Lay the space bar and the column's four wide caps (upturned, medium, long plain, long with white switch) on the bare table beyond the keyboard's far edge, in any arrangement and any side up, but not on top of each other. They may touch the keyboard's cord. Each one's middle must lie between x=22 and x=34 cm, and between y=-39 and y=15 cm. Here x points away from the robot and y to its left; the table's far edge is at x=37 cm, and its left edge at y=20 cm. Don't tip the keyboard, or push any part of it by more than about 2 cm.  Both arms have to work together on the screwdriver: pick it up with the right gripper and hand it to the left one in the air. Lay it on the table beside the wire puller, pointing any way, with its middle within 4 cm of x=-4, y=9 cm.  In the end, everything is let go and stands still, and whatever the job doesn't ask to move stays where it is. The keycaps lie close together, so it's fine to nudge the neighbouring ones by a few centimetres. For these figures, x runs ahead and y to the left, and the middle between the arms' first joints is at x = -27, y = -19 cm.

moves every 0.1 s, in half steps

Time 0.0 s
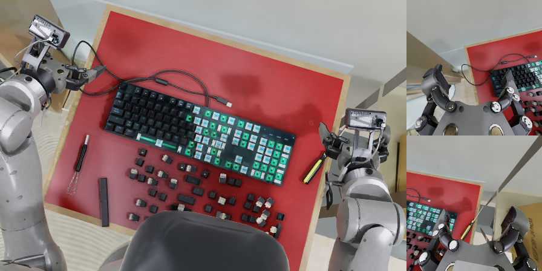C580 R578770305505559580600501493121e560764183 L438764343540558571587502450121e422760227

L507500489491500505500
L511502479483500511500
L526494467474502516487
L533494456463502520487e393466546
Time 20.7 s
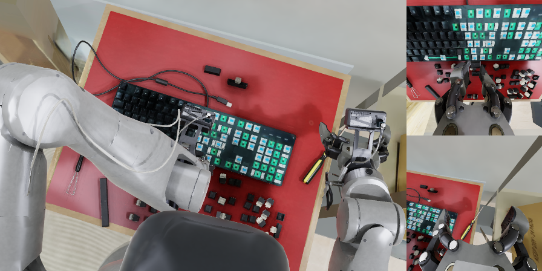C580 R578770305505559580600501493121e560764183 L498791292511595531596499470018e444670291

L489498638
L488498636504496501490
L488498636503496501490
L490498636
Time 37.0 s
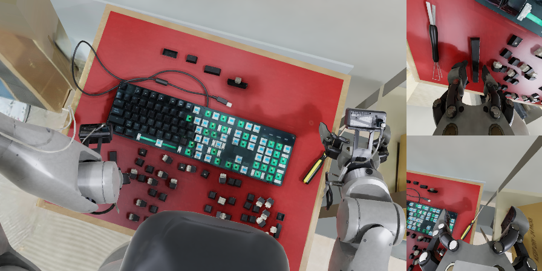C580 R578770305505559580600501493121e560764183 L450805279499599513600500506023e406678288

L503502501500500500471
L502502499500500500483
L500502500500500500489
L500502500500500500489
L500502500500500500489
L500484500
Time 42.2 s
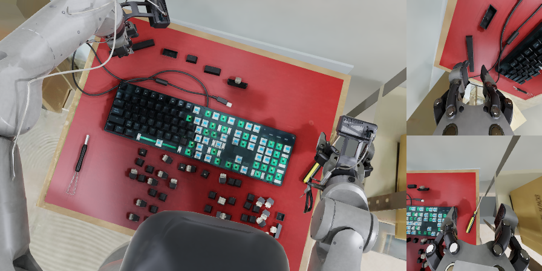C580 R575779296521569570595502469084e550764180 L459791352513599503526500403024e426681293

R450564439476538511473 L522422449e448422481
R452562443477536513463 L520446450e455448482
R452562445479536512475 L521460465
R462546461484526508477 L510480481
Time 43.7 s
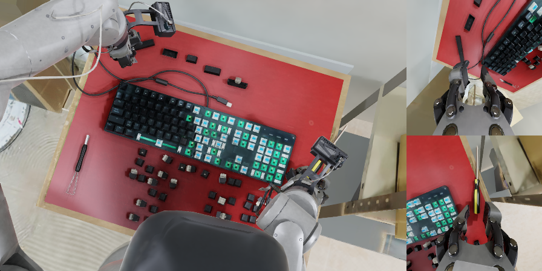C580 R563799281534582546579501439032e532761176 L462781344513599503526500403024e419669290

R497532499
R499530498
R502518499e516504498
R502510499e519504499
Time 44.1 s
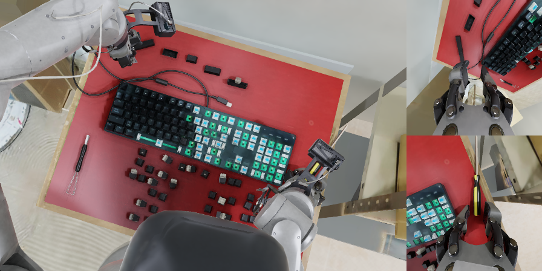C580 R563804281534582545579501438032e532761174 L462781344513599503526500403024e419669290

R503502501499498498468
R501500502500498500468
R501498502500500500482
R501498502500500500485
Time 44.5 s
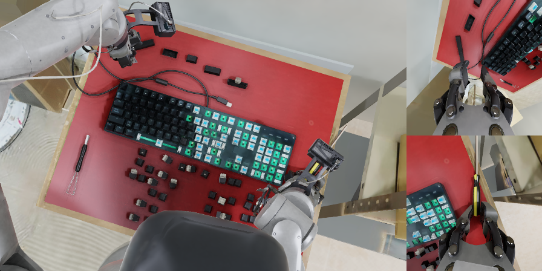C580 R563804281534583545579501439015e534761174 L462781344513599503526500403024e419669290

R501498502500500500485
R501498502502500499485
R503474501
R503452501
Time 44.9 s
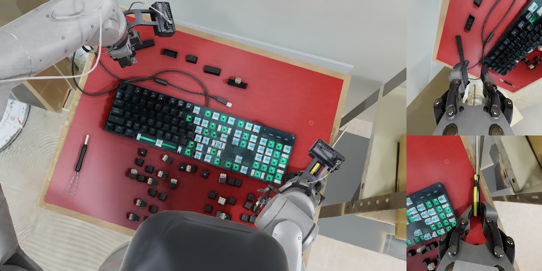C580 R563801280534583545579501439015e533761175 L462781344513599503526500403024e419669290

R502440506
R498440507
R498462507
R500484506e488498509
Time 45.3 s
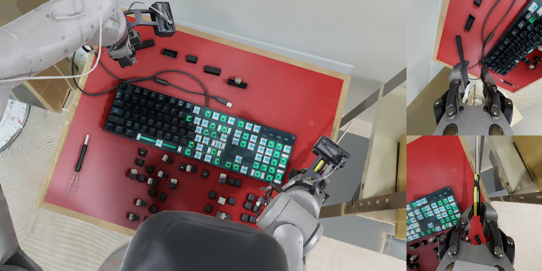C580 R563793281534582545579501439015e533762177 L462781344513599503526500403024e419669290

R501496502e491498503
hold
R503496501
R503496501
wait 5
R490488508505496502490 L510494492497494492500
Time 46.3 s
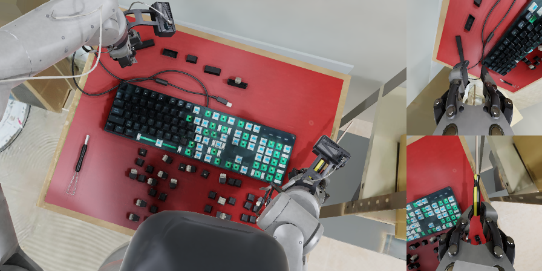C580 R563792281534582546579502439015e532761176 L463781343514599503527499404024e418669290

R480478514511492507490 L520486484495490487500
R460462523522484513490 L536472472491482476506
R448450527528478519490 L549462461488474466506
R441450530531476521490 L554456457487472464508
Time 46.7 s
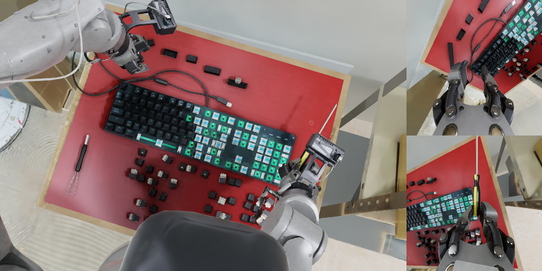C580 R553783287517576563585521452015e532761173 L470775337532595499540486410030e411668287

R440454535533476520490 L556456454486472462505
R434468535531476521490 L557454453486472462506e433512474
R432476536531478521490 L555456452486472462500e433520474
R428482537531476521490 L559456451486472461507
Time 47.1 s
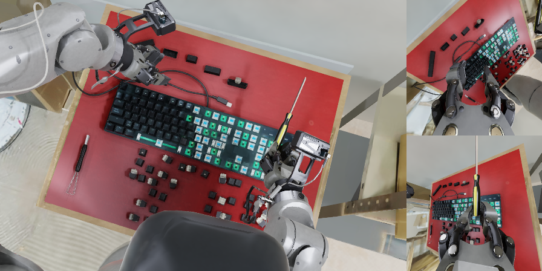C580 R538775296493557582586545476015e533759169 L483765328557582500552465422037e399669282

R426486538531476521490 L556458450484472461505
R426488538531476521490 L554456450484472463507
R425488538531476521490e516506509 L554456450484472463505
R431488538528478519490 L566472454485474465506e472536489
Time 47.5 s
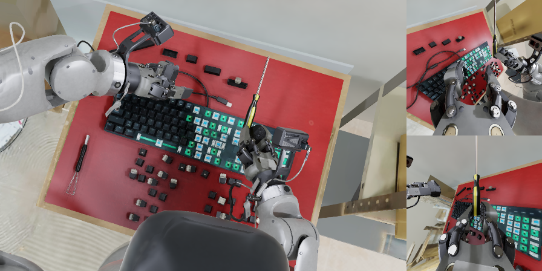C580 R522770304471533590579561504015e534760169 L495756319576564507554442439045e391673278

R430488536528476518490 L577490461486476469500e494544507
R448492527520482514490 L567510473491488482500
R465496521514488510490 L549524488496498495500
R483496511508494505490 L525516499
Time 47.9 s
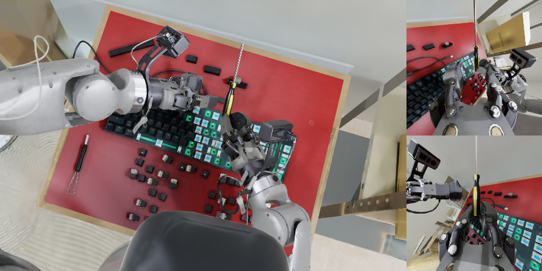C580 R513768309458517589572566521015e536761173 L506757315582556511552434446047e393678281

R495502504 L508508499
hold
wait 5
L513508502
L525516504
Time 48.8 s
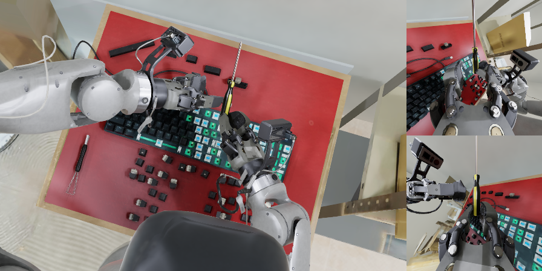C580 R512768309458516589572566522015e536762174 L509759316582556511552434446047e396679283

L533524503
L537526503
L535524502
L530522502
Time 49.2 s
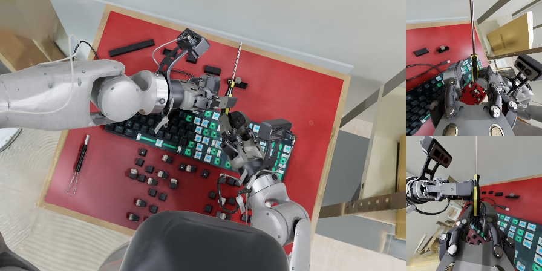C580 R512768309458516589572566522015e536762174 L516763317582556511552434446047e402681287

L518514502
L508506499
L502502499500500500460
L500500500500500500460
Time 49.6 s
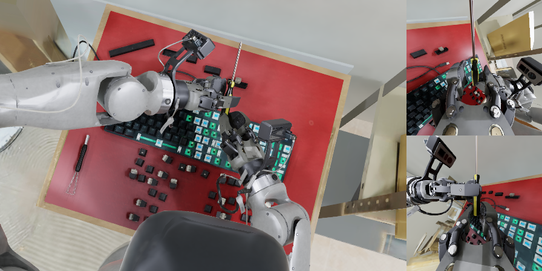C580 R512768309458516589572566522015e536762174 L517765317582556511552434446026e404682288

L500500500500500500466
L500500500500500500484
L500500500500500500484
L500500500500500500484
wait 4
R500500500500500500530
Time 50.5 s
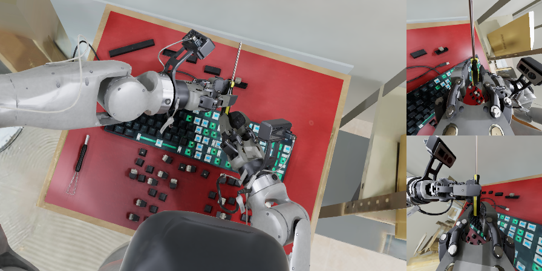C580 R512768309458516589572566522018e536762174 L517765317582556511552434446017e404682288

R500500500500500500530
R500500500500500500523
R500500500500500500506
hold
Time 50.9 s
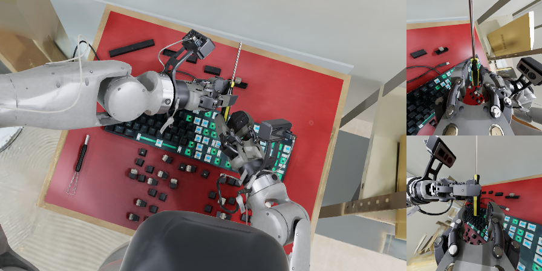C580 R512768309458516589572566522044e536761173 L517765317582556511552434446017e404682288

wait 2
R506498483
R515494467
R537492444 L479506489498498507490
R552492428 L458512477497496514490
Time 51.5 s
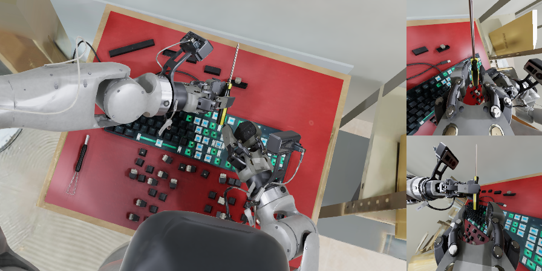C580 R517765302458515589571567523044e538760167 L515766315580559511555435448017e402681287

R575498443 L425518459492494524490
R587504464 L403524446491492533490
R574504481 L394524439492492535490
R553504487 L394524437490492536490e436490453
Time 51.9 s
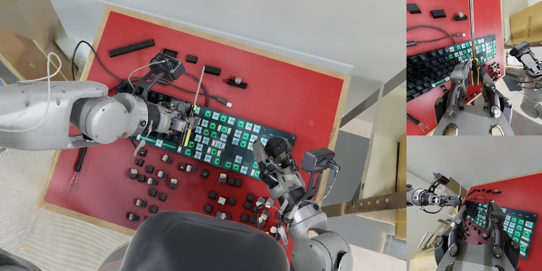C580 R532765295458516589571567522044e544758160 L494773304562578511573448455017e393676280

R523504492 L391524436490492536490e438500452
R507504495 L394522437490492536490
L394524437490492536490
L394526437490492536490
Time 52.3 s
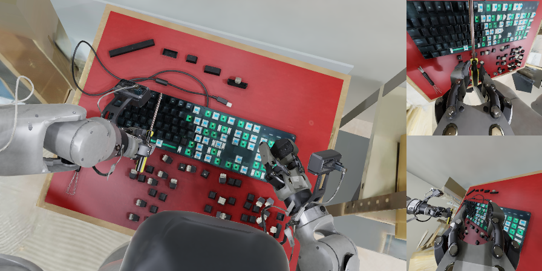C580 R534765295458516589572566522044e546758160 L471779291537593508588468464017e383676271

L393526435490492536490
L394526437490492536490e465514462
L396530438490490536490e471516468
L400534437489490534490
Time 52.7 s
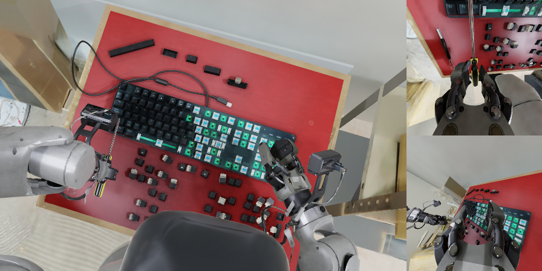C580 R534765294458516589572566522044e546758160 L448785279509600503596492472017e377677266

L429552451492496524490
L460570472497498514490
L479574482496498508490
L493568488
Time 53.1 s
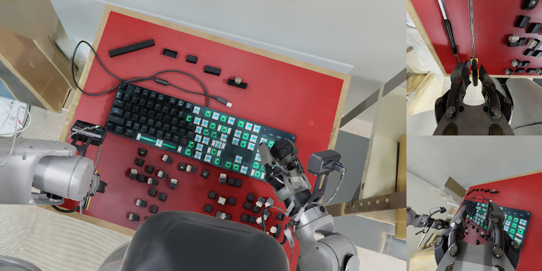C580 R534765294458516589572566522044e546758160 L440799274500600501597500474017e380681270

L498552494
L498538494
L499520498
L501508497
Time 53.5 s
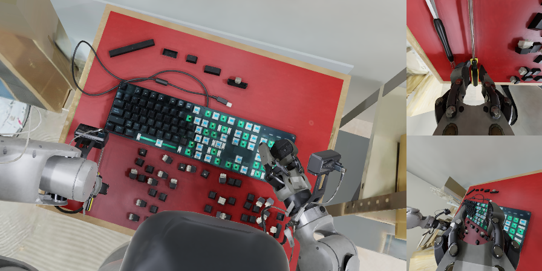C580 R534765294458516589572566522044e546758160 L440805274500600500597500474017e383685273

L502502499500500500515e510492509
L502502499500500500515e509490507
L498500501500500500512
hold
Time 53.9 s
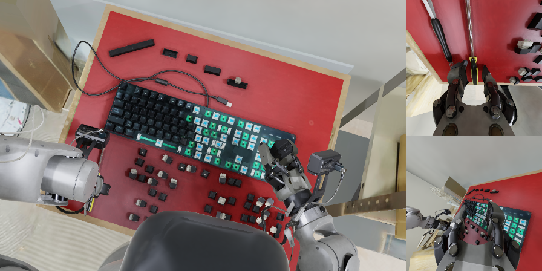C580 R534765294458516589572566522044e546758160 L440805274500600500597500474030e384684274

hold
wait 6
L500484500
L500468500
L501442502
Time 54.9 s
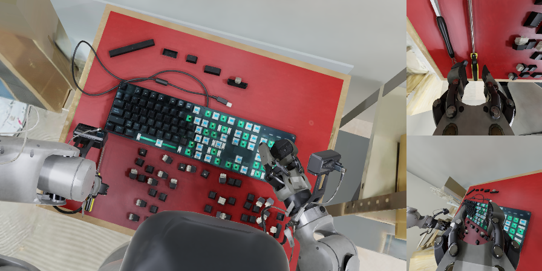C580 R534765294458516589572566522044e546758160 L439801273500600499597500474030e382682272

L501424502
L504416505
L505416507
L505436507e486462469
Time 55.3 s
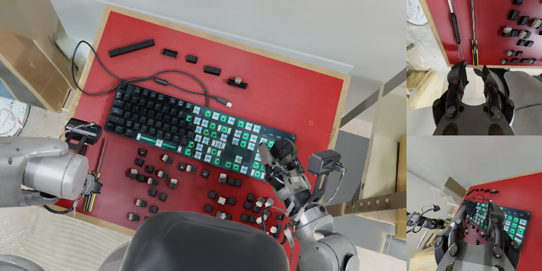C580 R534765294458516589572566522044e546758160 L440785273500600499597500474030e376675263

L505456507e498466482
L499478504
L501492502
hold
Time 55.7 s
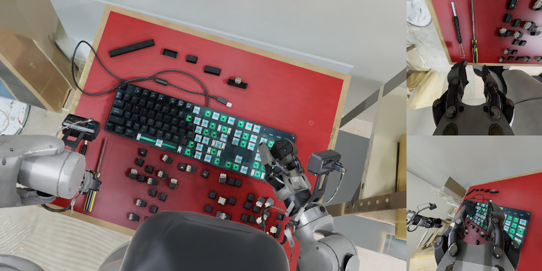C580 R534765294458516589572566522044e546758160 L440781274500600500597500475030e376671261

hold
hold
hold
hold
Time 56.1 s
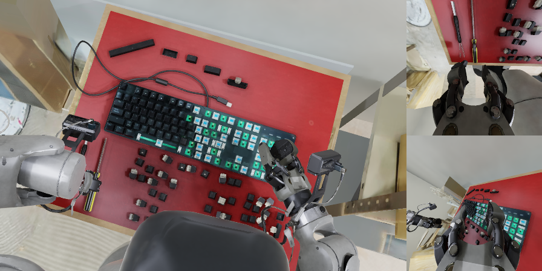C580 R534765294458516589572566522044e546758160 L440781274500600500597500474030e376671261

hold
hold
hold
hold
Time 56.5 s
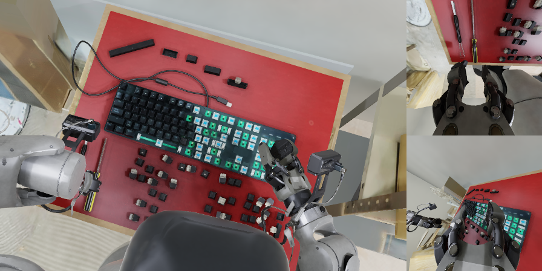C580 R534765294458516589572566522044e546758160 L440781274500600500597500474030e376671261

hold
hold
hold
hold
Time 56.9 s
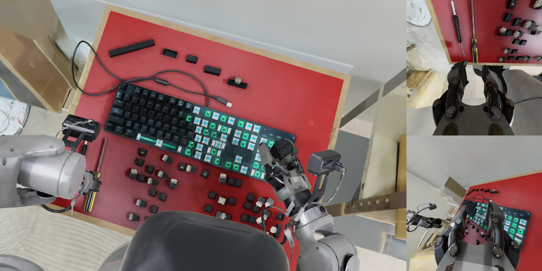C580 R534765294458516589572566522044e546758160 L440781274500600500597500474030e376671261

done
